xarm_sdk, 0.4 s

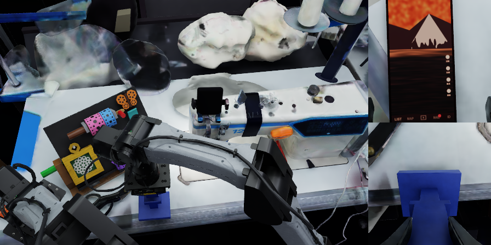R 210 152 113, -1 -2 -100, -5 -100 2, 32. L 211 454 50, 25 35 -90, 85 -53 3, 98. Camera -95 109 820, 58 -7 -81, -13 -99 0
right.set_servo_cartesian([209.9, 152.4, 112.8, 179.1, 0.5, -3.0])
right.set_gripper_position(277)
left.set_servo_cartesian([211.5, 454.0, 49.7, 178.0, -25.8, 59.1])
left.set_gripper_position(846)

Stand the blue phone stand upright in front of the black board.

right.set_servo_cartesian([212.5, 173.3, 114.0, 179.7, -0.1, 12.7])
right.set_gripper_position(158)
left.set_servo_cartesian([216.0, 474.0, 57.2, 179.7, -30.0, 60.1])
left.set_gripper_position(850)
